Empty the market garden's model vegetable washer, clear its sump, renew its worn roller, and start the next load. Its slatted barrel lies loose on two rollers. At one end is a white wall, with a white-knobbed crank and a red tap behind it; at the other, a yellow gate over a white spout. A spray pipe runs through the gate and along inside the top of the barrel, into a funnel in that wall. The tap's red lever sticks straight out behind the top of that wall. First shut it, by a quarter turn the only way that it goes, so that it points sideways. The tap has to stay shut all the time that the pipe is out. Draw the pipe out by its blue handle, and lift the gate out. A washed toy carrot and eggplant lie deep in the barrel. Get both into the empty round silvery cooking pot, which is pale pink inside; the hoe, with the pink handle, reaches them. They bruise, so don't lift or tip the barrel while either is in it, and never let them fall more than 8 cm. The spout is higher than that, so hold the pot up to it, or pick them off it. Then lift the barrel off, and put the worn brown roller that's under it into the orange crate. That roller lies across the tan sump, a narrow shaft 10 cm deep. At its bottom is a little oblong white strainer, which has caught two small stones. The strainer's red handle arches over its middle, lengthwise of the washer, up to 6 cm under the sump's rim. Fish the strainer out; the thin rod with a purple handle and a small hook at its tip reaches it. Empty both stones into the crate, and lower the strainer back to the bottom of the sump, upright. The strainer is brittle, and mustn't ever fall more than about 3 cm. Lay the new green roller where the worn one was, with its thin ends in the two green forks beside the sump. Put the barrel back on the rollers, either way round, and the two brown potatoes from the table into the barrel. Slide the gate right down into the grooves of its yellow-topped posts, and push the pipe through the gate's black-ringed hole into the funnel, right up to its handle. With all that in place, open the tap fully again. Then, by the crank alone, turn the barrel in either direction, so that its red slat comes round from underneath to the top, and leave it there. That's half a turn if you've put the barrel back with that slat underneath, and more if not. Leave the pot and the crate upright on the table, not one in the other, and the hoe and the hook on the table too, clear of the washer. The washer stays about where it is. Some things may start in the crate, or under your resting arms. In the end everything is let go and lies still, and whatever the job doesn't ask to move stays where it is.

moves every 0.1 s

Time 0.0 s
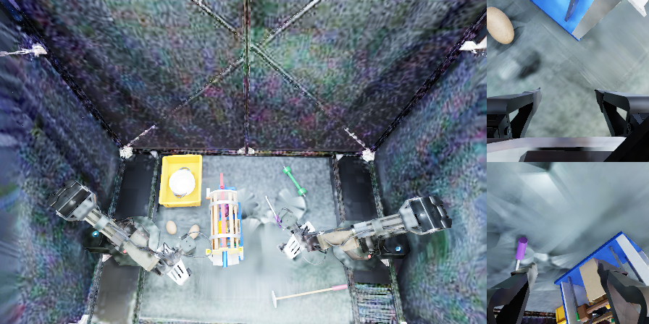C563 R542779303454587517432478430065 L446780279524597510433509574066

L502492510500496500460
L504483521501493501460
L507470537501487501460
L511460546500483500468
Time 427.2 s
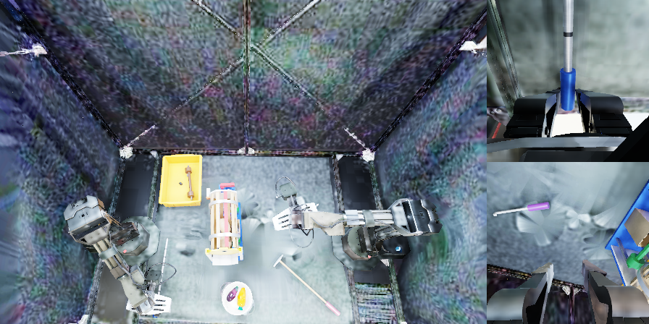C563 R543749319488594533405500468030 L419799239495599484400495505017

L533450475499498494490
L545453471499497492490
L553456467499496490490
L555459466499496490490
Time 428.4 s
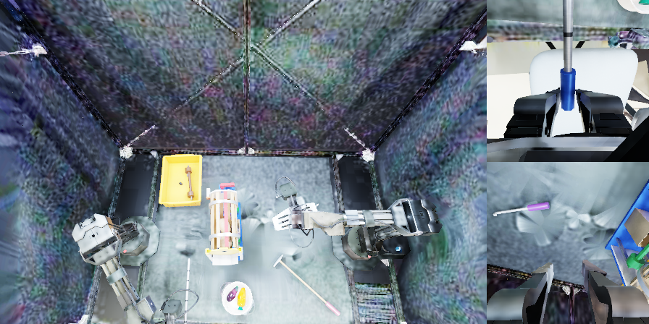C563 R543749319488594533405500468030 L455771215519597486402519498017

L531477485498497493490
L534474484498497492490
L538471482498497491490
L531475488498497493490
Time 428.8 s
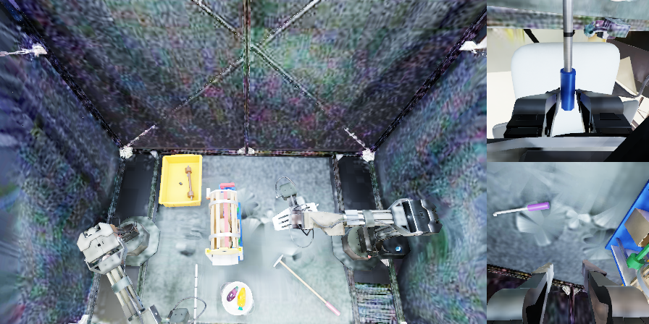C563 R543749319488594533405500468030 L465766209526595486404526497017

L531475489498498493490
L536473490498499491490
L541469489498499490490
L533473493499499491490
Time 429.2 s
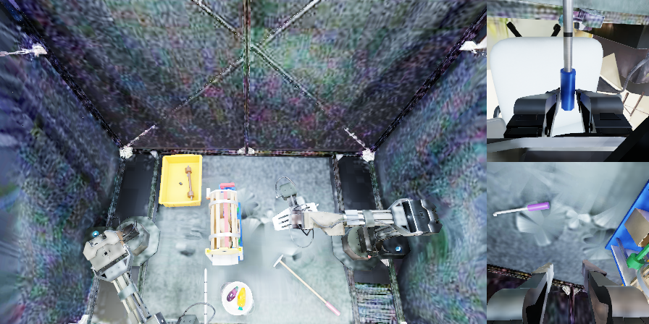C563 R543749319488594533405500468030 L475760205534593486406533495017

L533473496499499491490
L535472496499500490490
L537471498499501489490
L528477501499500492490
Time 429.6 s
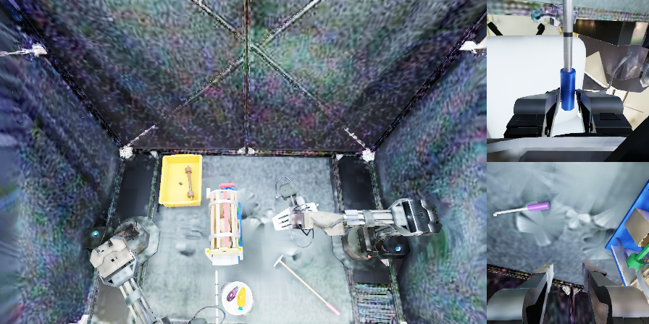C563 R543749319488594533405500468030 L485756204541590487409541496017

L519483509499500494490
L514488514498500495490
L512489517498500495490
L510484515498500495490
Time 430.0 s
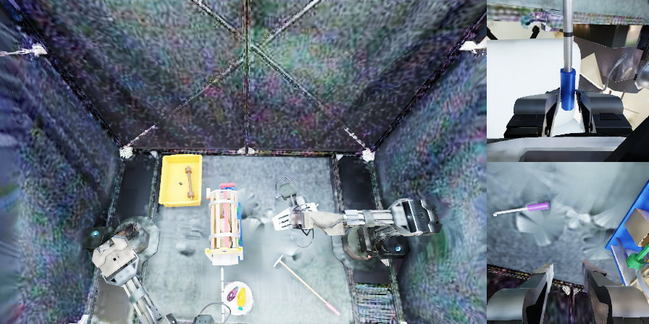C563 R543749319488594533405500468030 L489758207543589487410543496017

L506482513498500495490
L502484511498500496490
L502484511498500496490
L503484511498500497490
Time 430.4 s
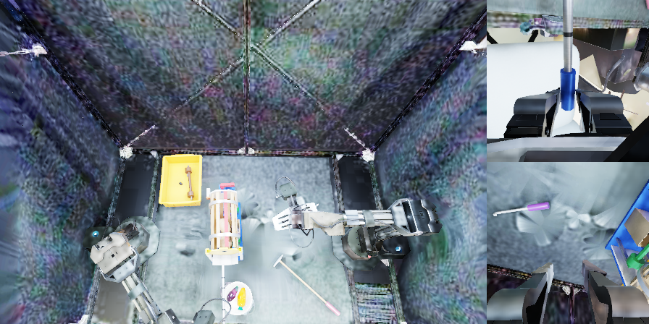C563 R543749319488594533405500468030 L489759209544589488410544497017

L504483511498499497490
L504483511498500497490
L503484510497500497490
L503483509497500496490
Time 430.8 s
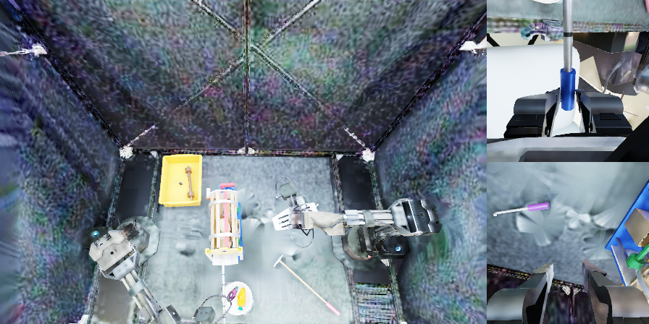C563 R543749319488594533405500468030 L489759212543589488410543497017

L503483506497500496490
L503483504498500497490
L503482504498499497490
L503482504498499497490
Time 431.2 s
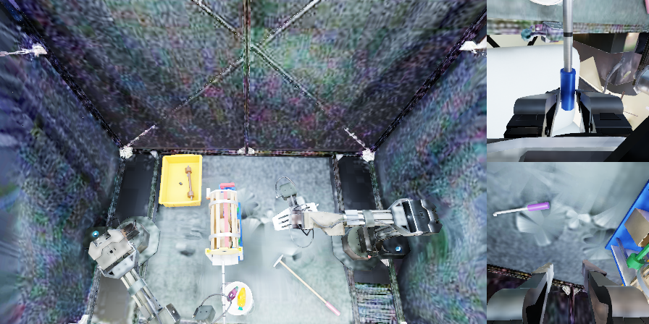C563 R543749319488594533405500468030 L489759212544589488410544497017

L504482503498500497490
L504481503498500497490
L503481503498500497490
L504481503497500496490
L504481503497500496490
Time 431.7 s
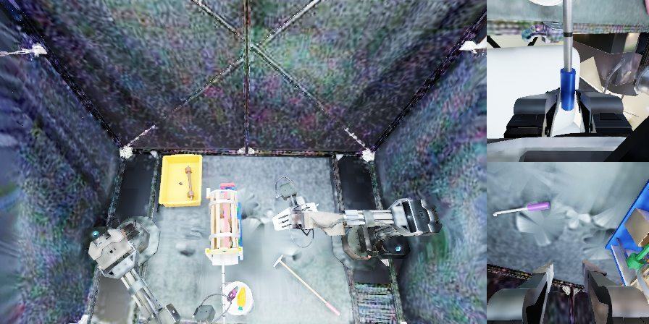C563 R543749319488594533405500468030 L488760212544589488410544497017

L504481503497499496490
L504481504498499497490
L504481503498499497490
L503482503498499497490
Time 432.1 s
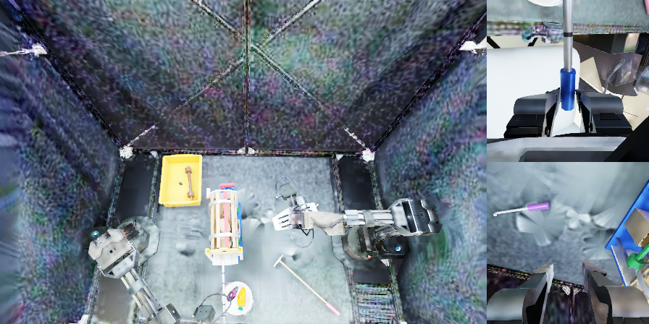C563 R543749319488594533405500468030 L488760213543589488410543497017

L504481502497500496490
L504482502497500497490
L503481502497500497490
L504481503498499497490
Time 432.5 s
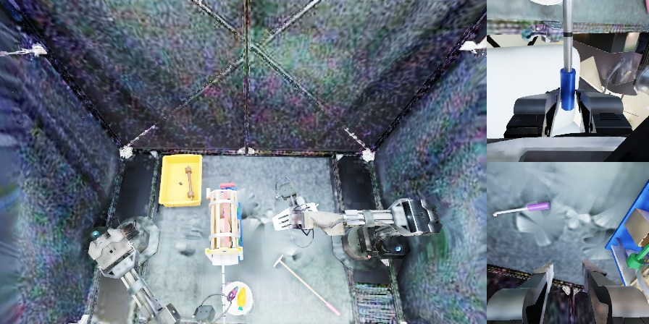C563 R543749319488594533405500468030 L488760212543589488410543497017

L504481504498499496490
L504482503498499497490
L504481502497500496490
L504481502497500497490
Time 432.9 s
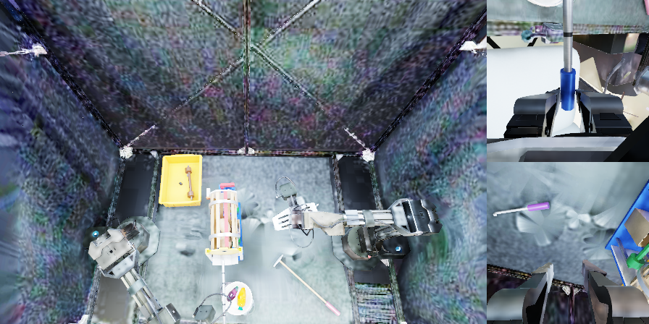C563 R543749319488594533405500468030 L489760213544589488410544497017

L504481502497499497490
L503481503498499497490
L503481502497500497490
L504481502497500496490
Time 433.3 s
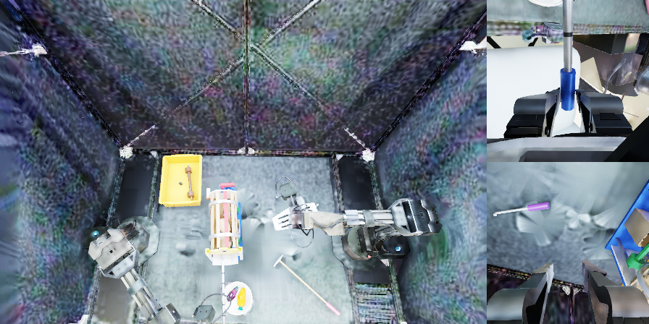C563 R543749319488594533405500468030 L488760213543589488410543497017

L504481502497500496490
L503481503498500497490
L503481503498499497490
L503482503498499497490
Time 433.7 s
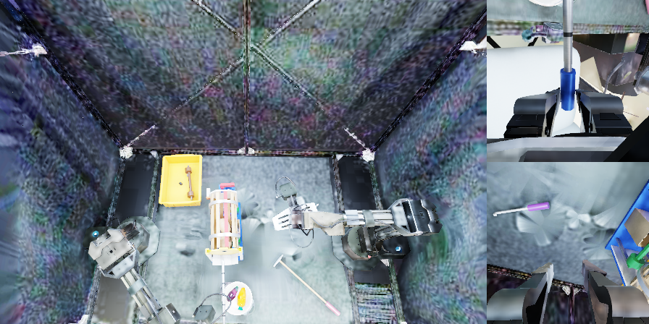C563 R543749319488594533405500468030 L488760213543589488410543497017

L504482503498499496490
L504480502497500496490
L504481502497500497490
L503481502497499497490
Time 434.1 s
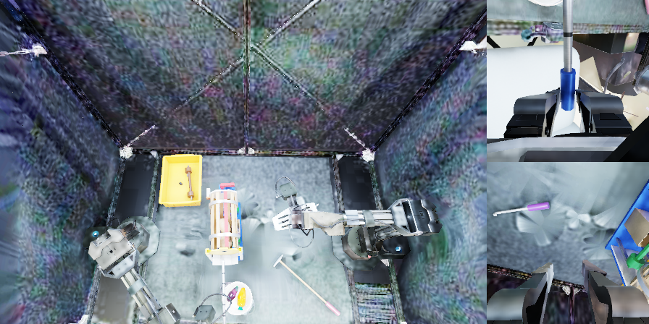C563 R543749319488594533405500468030 L489760212544589488410544497017

L503481502497500497490
L504481503497500496490
L505480507497500496490
L505480511497499496490
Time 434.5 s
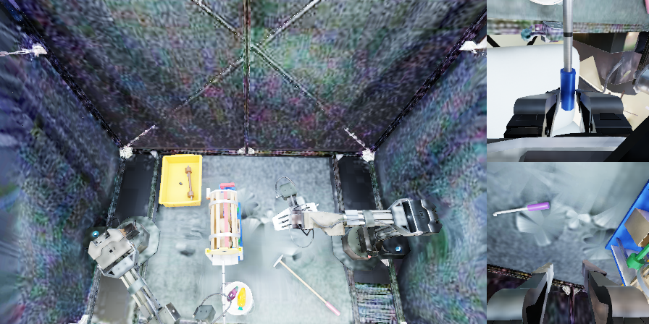C563 R543749319488594533405500468030 L489759213544589487410544497017

L506479513497499495490
L505481511498499496490
L505481509498500496490
L504481509498500496490
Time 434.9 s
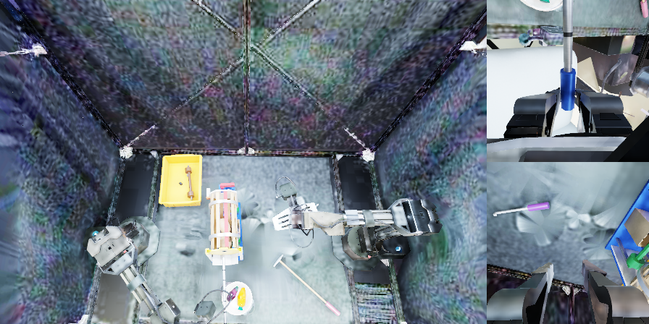C563 R543749319488594533405500468030 L489759215545588487411545496017

L504481510497500496490
L505482511497500496490
L505481510497500496490
L504482508498500496490
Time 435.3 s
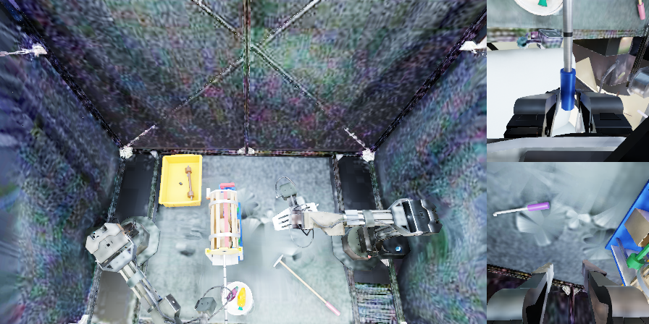C563 R543749319488594533405500468030 L490758218546588486411546495017

L503483505498500496490
L502483504498500496490
L502483504498500496490
L503482504498500497490
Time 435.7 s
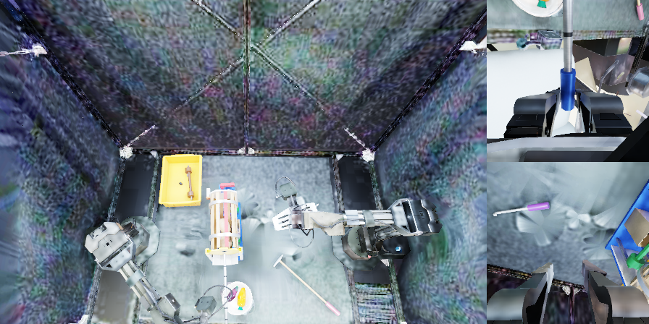C563 R543749319488594533405500468030 L490758218546588486411546496017

L503483502498500497490
L503483503498500497490
L503483503498500497490
L503482503498500497490
L503483503498500497490
L503483503498500497490
L503483503498500497490
L503483503498500497490
L504483503498500496490
L504483503498500496490
L503482503498500497490
L503483503498500497490
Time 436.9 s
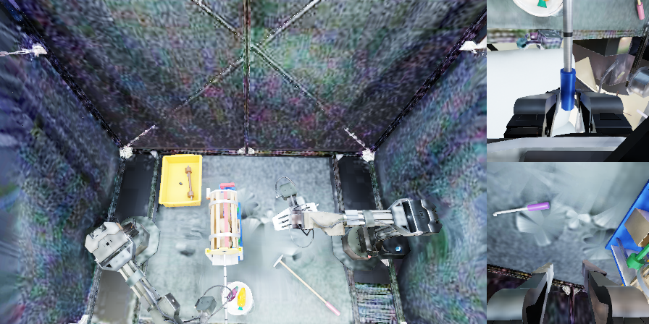C563 R543749319488594533405500468030 L490758218546588486411546496017

L503483503498500497490
L503482503498500497490
L503482503498500497490
L504482503498500496490
L504483503498500496490
L504483503498500496490
L503483504498499497490
L503483503498499497490
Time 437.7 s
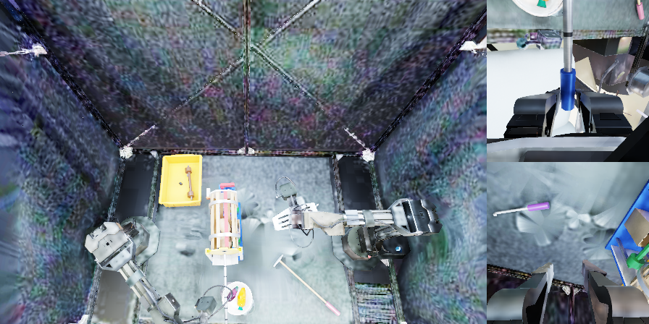C563 R543749319488594533405500468030 L490758218546588486411546496017

L503483503498500497490
L503483503498500497490
L503482503498500497490
L503482505498500497490
L503482507498500497490
L503481509498500496490
L502481510498500496490
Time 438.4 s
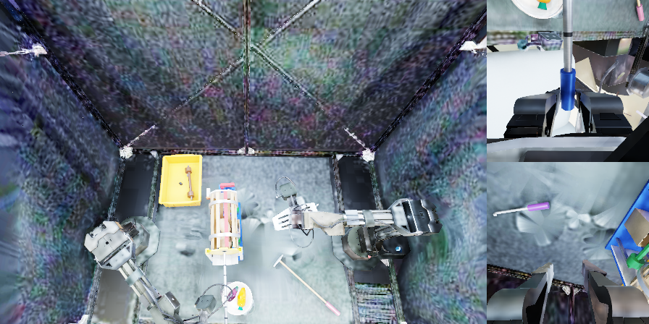C563 R543749319488594533405500468030 L490757219546588486411546496017

L503482510498500497490
L503482509498500497490
L503484509498499497490
L502484509499500497490
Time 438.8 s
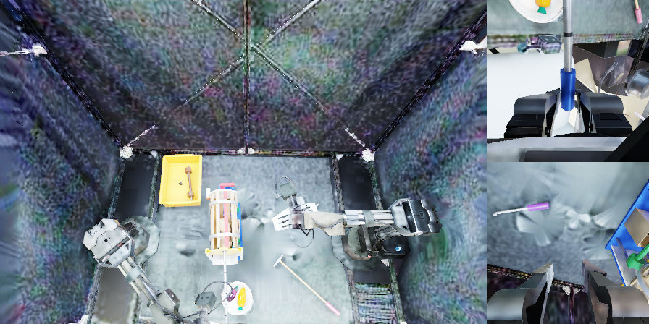C563 R543749319488594533405500468030 L490757221546588486411546496017

L502484509499500497490
L502484510498500497490
L503484511498500497490
L504483510498500496490
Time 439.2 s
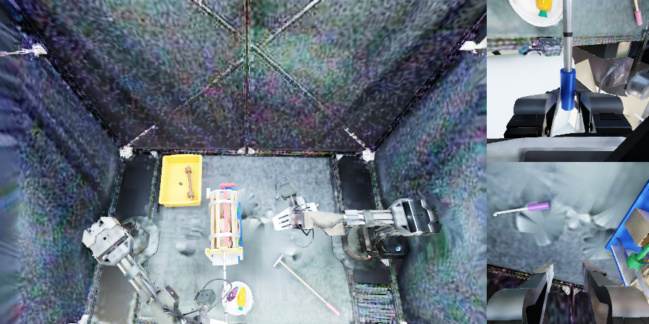C563 R543749319488594533405500468030 L490757223546588485411546495017

L503484509499500496490
L502485509499500497490
L502484510499500497490
L503485511498500497490
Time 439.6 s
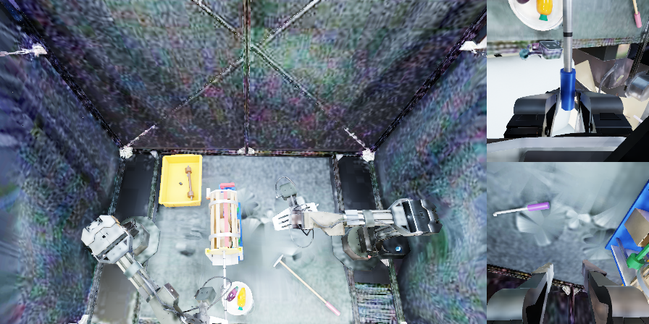C563 R543749319488594533405500468030 L489757225546588486411546495017

L503484511498500497490
L504484509499500496490
L503485506499500497490
L502485504499500497490
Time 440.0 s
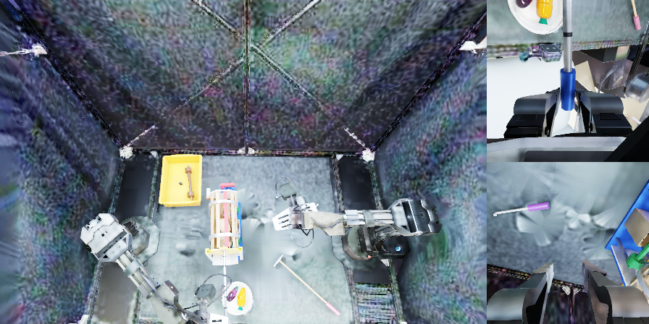C563 R543749319488594533405500468030 L489757226546588486411546495017

L503484504499500497490
L503486504499500497490
L503485504499500496490
L503485503498500496490
L503484503498500496490
L502483503498500497490
L502484503499500497490
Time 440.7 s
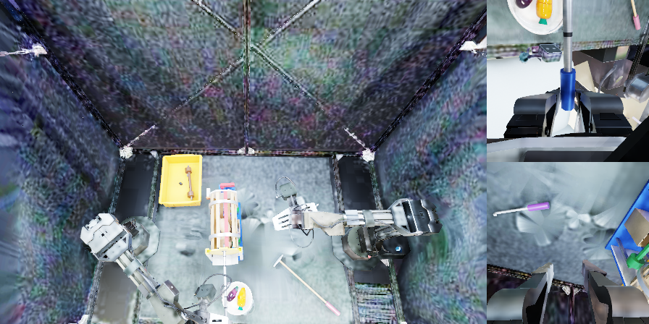C563 R543749319488594533405500468030 L489757226546588486411546495017

L503484504499500497490
L503484503498500497490
L503483503498500496490
L503483503498500496490
L503484503498500496490
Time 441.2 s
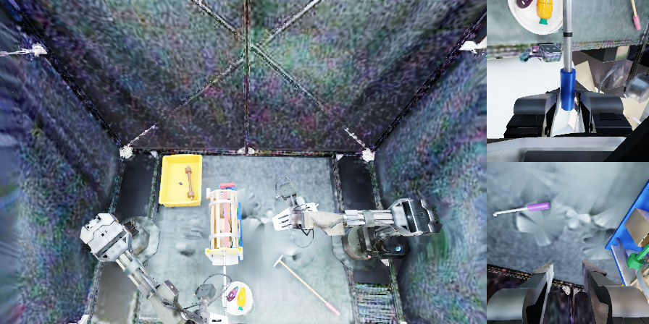C563 R543749319488594533405500468030 L489757226546588486411546495017

L503485503499500497490
L503485504499500497490
L503485503499500497490
L504484503498500497490
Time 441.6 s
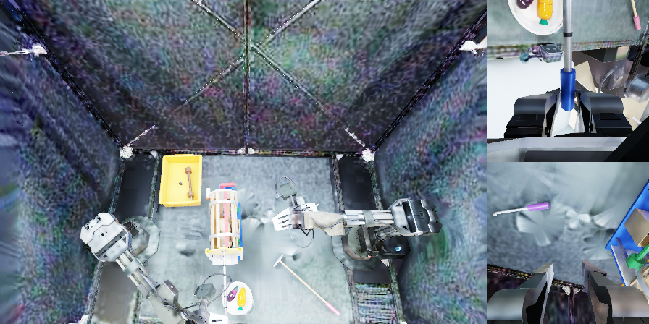C563 R543749319488594533405500468030 L489757227546588486411546495017

L503485503498500497490
L504484503499500496490
L503485503499500497490
L503484502498500497490
L503484502498500497490
L503484502498500496490
L504484502499500496490
L502485513499501496490
L501487524499501497490
L500487536499501497490
L501487543499501497490
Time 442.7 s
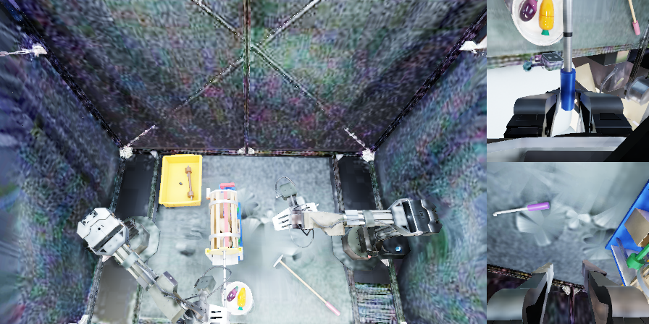C563 R543749319488594533405500468030 L488757234546588485411546497017

L501488546499500497490
L501488546499500496490
L502489534500500496490
L501489533499500497490
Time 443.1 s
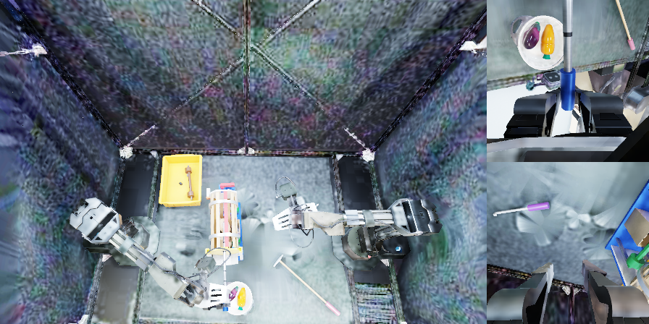C563 R543749319488594533405500468030 L488757247546588485411546497017

L500491537
L501490533
L502490531500499497490
L501491527
